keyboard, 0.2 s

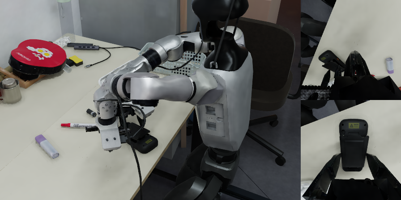R -51 785 955, 15 98 -16, -70 -1 -72, 60. L -113 748 818, 1 100 1, -98 1 -21, 0. Camera 828, 0 58 82, 100 0 0

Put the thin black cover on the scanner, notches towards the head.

R> f2 x11
